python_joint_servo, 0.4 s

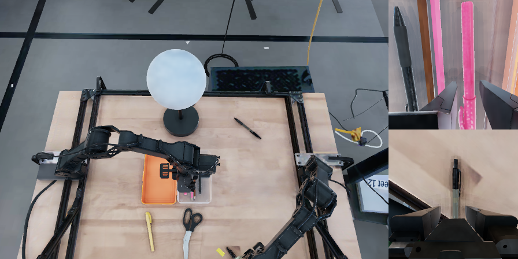R joints 48 131 98 -56 -1 -79, -326 -165 21, -1 1 -100, 61 -79 -1, 38. L joints -2 130 98 -58 -1 88, -13 28 30, 1 0 -100, -2 100 0, 21. Camera -295 6 1051, 42 -1 -91, 1 -100 1
right.servo_j([0.836, 2.285, 1.707, -0.980, -0.010, -1.379])
right.gripper.move(0.038)
left.servo_j([-0.036, 2.276, 1.709, -1.004, -0.014, 1.537])
left.gripper.move(0.021)

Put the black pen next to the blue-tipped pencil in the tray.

right.servo_j([0.836, 2.297, 1.690, -0.949, -0.010, -1.379])
right.gripper.move(0.000)
left.servo_j([-0.041, 2.243, 1.750, -1.078, -0.014, 1.531])
left.gripper.move(0.024)
